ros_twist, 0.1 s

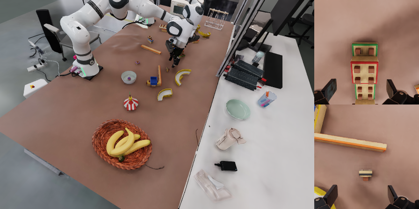R 579 -181 80, -21 -16 -97, -62 79 0, 89. L 576 102 98, -22 14 -97, -56 -83 0, 89. Camera 851 -1151 851, -20 55 -81, 90 43 7

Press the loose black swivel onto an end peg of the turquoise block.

right_twist: {linear: {x: -0.004, y: 0.002, z: -0.003}, angular: {x: 0.00, y: 0.00, z: 0.00}}
right_gripper: {position: 0.085}
left_twist: {linear: {x: 0.000, y: 0.000, z: 0.000}, angular: {x: 0.00, y: 0.00, z: 0.00}}
left_gripper: {position: 0.089}
